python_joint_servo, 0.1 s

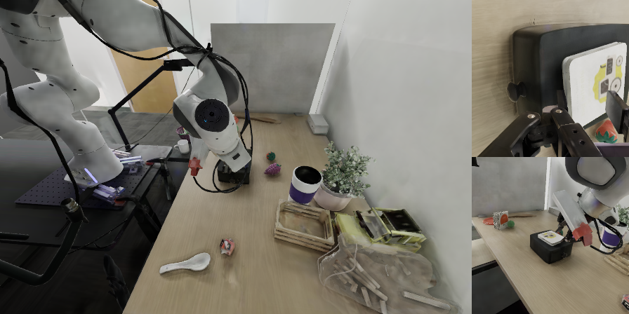R joints -12 22 -1 -117 45 124 -40, 572 -10 117, 4 58 -81, 8 81 58, 42. Camera 624 -523 539, -5 78 -62, 100 7 0
arm.servo_j([-0.217, 0.388, -0.014, -2.042, 0.783, 2.160, -0.701])
arm.gripper.move(0.042)

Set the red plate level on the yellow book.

arm.servo_j([-0.213, 0.384, -0.015, -2.042, 0.775, 2.162, -0.700])
